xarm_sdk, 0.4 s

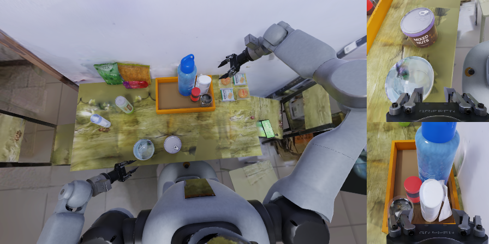R 613 -205 233, 5 57 -82, 100 -8 0, 69. L 168 286 109, 33 -52 -79, -94 -17 -28, 36. Camera 160 34 957, 25 -3 -97, -8 -100 1
right.set_servo_cartesian([612.9, -204.7, 233.3, 179.8, -35.2, 85.8])
right.set_gripper_position(577)
left.set_servo_cartesian([167.9, 285.5, 108.6, -160.5, -33.4, -90.6])
left.set_gripper_position(303)

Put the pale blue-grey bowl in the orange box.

right.set_servo_cartesian([612.9, -204.5, 233.3, 179.8, -35.1, 85.7])
left.set_servo_cartesian([171.6, 277.3, 98.2, -160.4, -33.4, -90.8])
left.set_gripper_position(302)
